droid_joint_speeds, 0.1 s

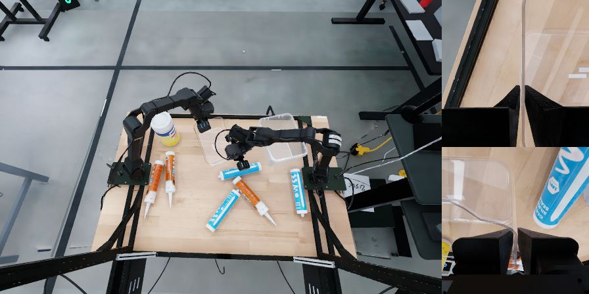R joints -15 107 73 -26 -19 -34, 70 -12 93, -19 55 -81, -93 -38 -4, 5. L joints 44 116 95 -58 8 19, 274 126 96, 3 -23 -97, -93 -37 6, 5. Camera -264 12 1013, 40 2 -92, 2 -100 -1

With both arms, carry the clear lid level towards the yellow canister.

[0.00, -0.14, 0.38, -0.51, 0.00, 0.00, 1.00, 0.01, -0.06, 0.41, -0.47, 0.00, 0.01, 1.00]
